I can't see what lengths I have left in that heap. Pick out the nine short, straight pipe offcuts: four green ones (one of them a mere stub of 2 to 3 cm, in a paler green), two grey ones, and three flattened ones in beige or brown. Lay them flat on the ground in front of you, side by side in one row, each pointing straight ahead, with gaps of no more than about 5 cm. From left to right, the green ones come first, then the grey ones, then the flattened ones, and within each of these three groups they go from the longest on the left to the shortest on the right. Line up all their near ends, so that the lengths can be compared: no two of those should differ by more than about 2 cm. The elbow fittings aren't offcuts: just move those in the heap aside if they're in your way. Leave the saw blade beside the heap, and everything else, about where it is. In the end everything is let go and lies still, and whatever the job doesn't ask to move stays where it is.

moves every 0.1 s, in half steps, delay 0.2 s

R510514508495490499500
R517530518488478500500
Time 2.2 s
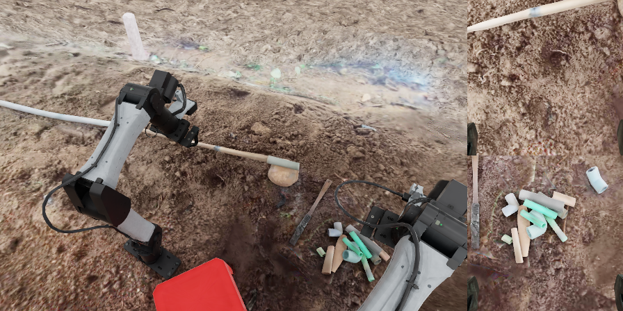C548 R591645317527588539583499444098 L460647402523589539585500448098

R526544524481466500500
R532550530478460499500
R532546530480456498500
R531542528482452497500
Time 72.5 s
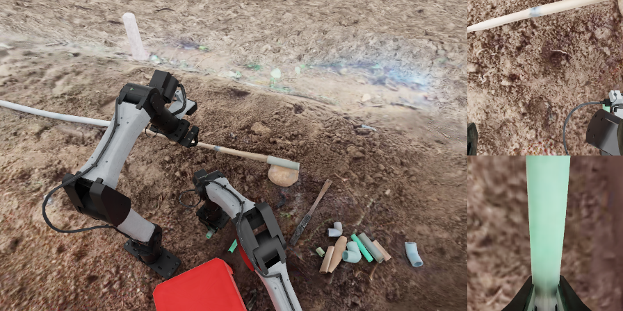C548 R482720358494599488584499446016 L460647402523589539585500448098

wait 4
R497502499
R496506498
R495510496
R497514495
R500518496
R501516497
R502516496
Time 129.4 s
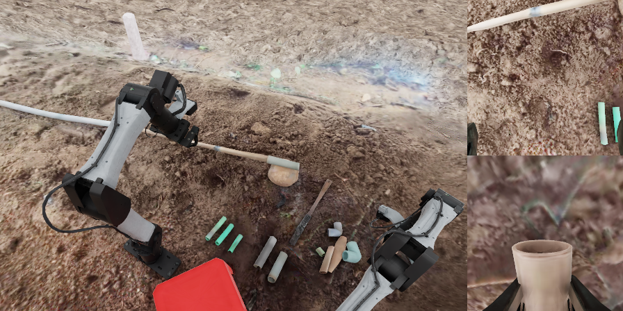C548 R629717342474597498583523550032 L460647402523589539585500448098

hold
hold
hold
hold
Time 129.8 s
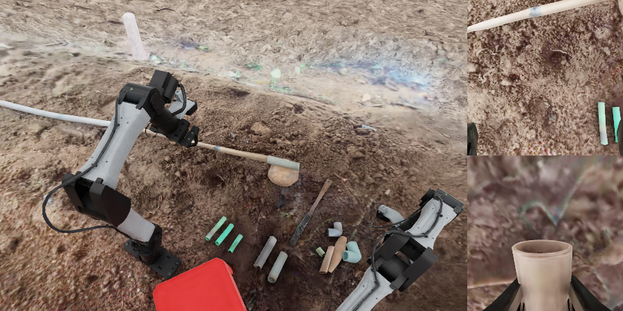C548 R629718342474597498583523550032 L460647402523589539585500448098

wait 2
R497482499503500498500
R495466499508500493500
R492432495510500489500
R492388495516500484500
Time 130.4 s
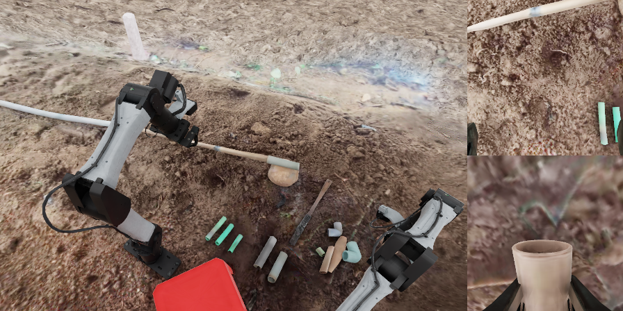C548 R629719341473596497583525550032 L460647402523589539585500448098

R495358499520502479500
R491356493517506478500
R473386481508516486500
R454414467500524496500
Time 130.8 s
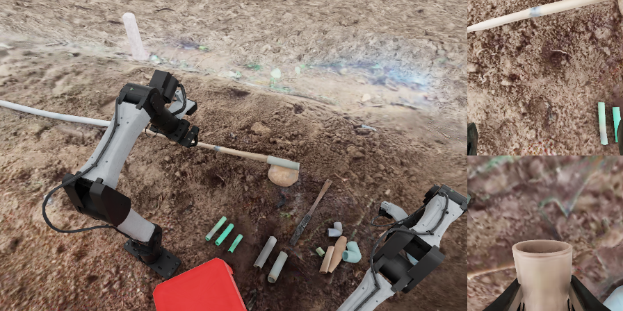C548 R628706341479598503585517551032 L460647402523589539585500448098

R439444457490530503500
R433460454487534505500
R428474450487538501500
R426482451488540496500
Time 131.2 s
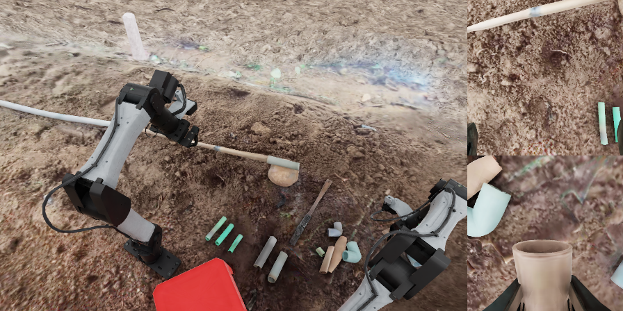C548 R621695336480598504590517540032 L460647402523589539585500448098

R445480466492530491500
R445484466493530488500
R439492460494534485500
R440492459495532487500
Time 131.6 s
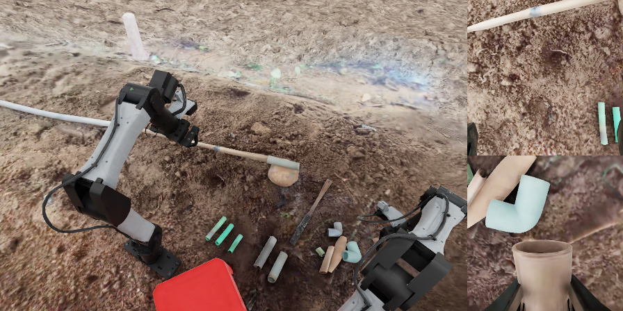C548 R610694328479598501596520520032 L460647402523589539585500448098

R439488457496534486500
R437494454495538484500
R443496459495532487500
R442498458495534487500
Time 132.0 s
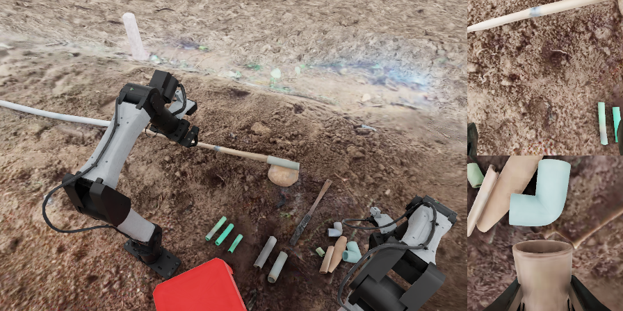C548 R601695323483599502598517505032 L460647402523589539585500448098

R438502455494538485500
R444502457495534487500
R445504458495534484500
R442510453495538484500
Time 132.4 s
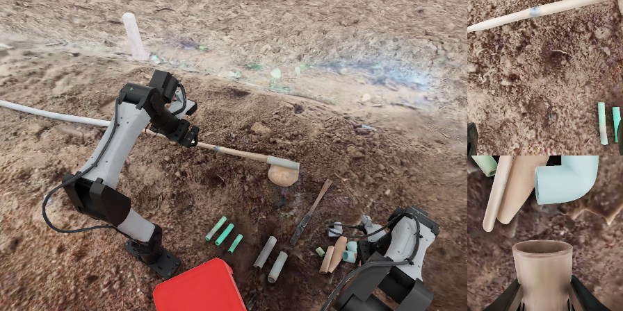C548 R589695315488599501598512486032 L460647402523589539585500448098

R445512454494534485500
R448520456494536485500
R447532455495536484500
R450534455495534487500
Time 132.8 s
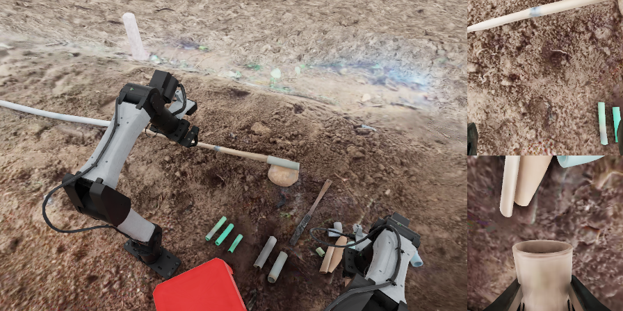C548 R581697310492600500596508472032 L460647402523589539585500448098

R460544461495534487500
R473554470496532486500
R478548471496526489500
R487544478496520489500
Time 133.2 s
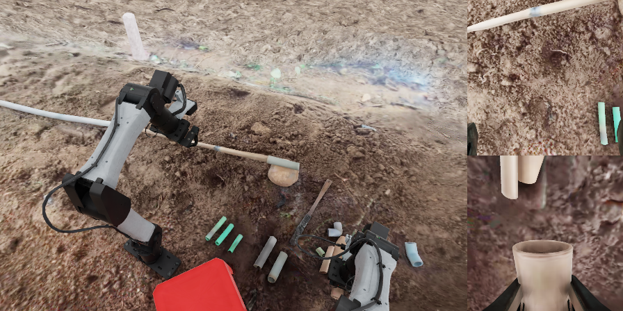C548 R572704305497600499589502455032 L460647402523589539585500448098

R497540488498512489500
R499540487498508492500
R498532485496504493500
R498530485494502494500
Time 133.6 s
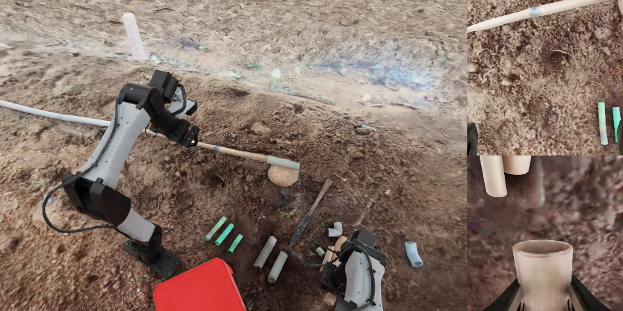C548 R571710304499600499585500447032 L460647402523589539585500448098

R499528487497500495500
R499528487495500496500
R498528485495498496500
R498524485497498495500
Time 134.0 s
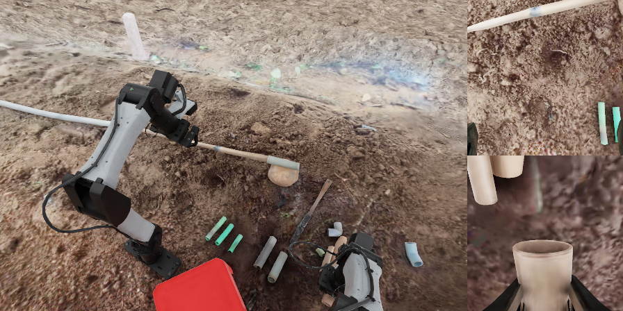C548 R571714304499600498584500446032 L460647402523589539585500448098

R498522485497498495500
R499522487497498495500
R499520487497498495500
R498514485495498496500
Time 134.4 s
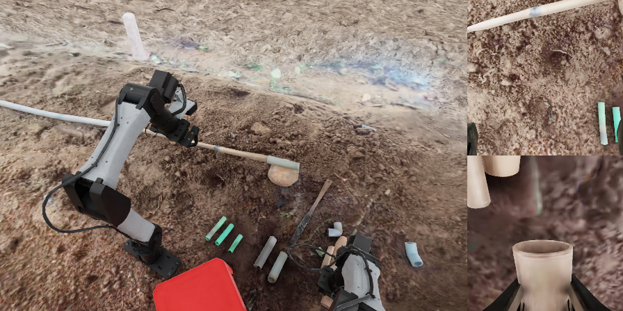C548 R571716304499600498584500446032 L460647402523589539585500448098

R498510485495498496500
R499510487497498495500
R500508488497498495500
R500508488497498495500
